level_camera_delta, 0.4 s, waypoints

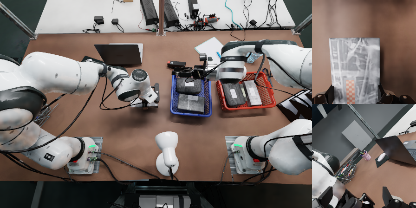R 81 651 417, -97 18 18, 25 69 68, 89. L -89 868 312, -1 100 -1, 2 -1 -100, 72. Camera 933, -2 95 32, 100 2 0

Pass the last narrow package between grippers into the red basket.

R500500500500500500501 L494495496500501500460
